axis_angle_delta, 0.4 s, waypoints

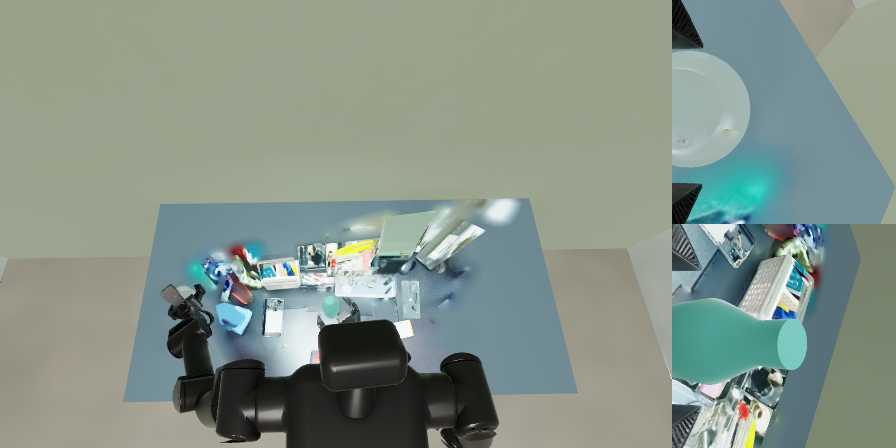R 297 59 136, 69 48 -54, 57 -82 1, 103. L 364 638 45, 49 46 -74, 69 -72 1, 103. Camera 39 38 1516, 39 -1 -92, -2 -100 0

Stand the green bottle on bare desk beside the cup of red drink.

right position: -5.8 -8.5 5.3; rotation: 0.07 0.08 -0.99 3.3; gripper: 10.3
left position: -5.6 -9.0 6.9; rotation: 0.20 -0.15 -0.97 7.6; gripper: 10.3
